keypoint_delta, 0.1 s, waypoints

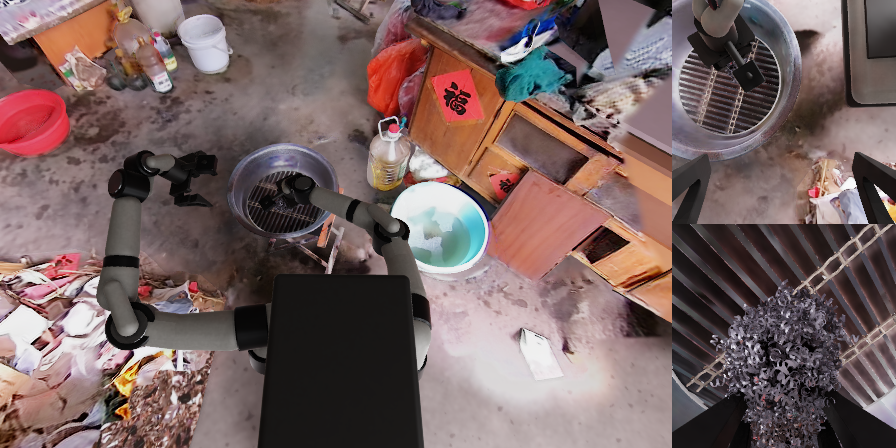R -143 1108 709, -10 98 17, -54 -20 82, 34. L -320 830 568, 52 85 10, -2 12 -99, 89. Camera 1505, 1 87 49, 100 -1 0

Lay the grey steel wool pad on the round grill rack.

R494510500498499504501501495 L500501502499499492501500501
